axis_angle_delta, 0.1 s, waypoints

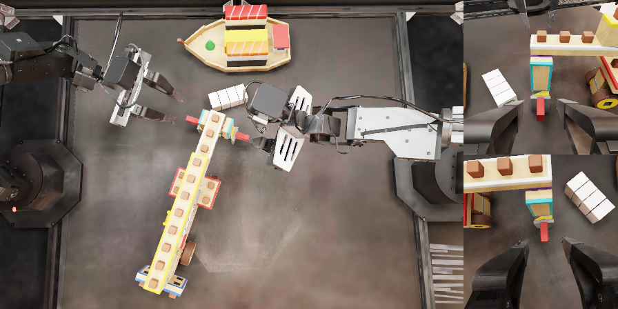R 93 -34 125, 15 61 -78, 94 -34 -9, 36. L 147 133 113, -30 -84 -45, -94 33 1, 36. Camera -29 15 697, 13 0 -99, -1 -100 0

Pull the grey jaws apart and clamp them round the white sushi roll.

right position: -0.4 0.3 -0.7; rotation: -0.99 -0.14 -0.02 9.9; gripper: 3.6
left position: 0.0 -0.1 -1.9; rotation: 0.79 -0.57 -0.23 2.6; gripper: 3.6
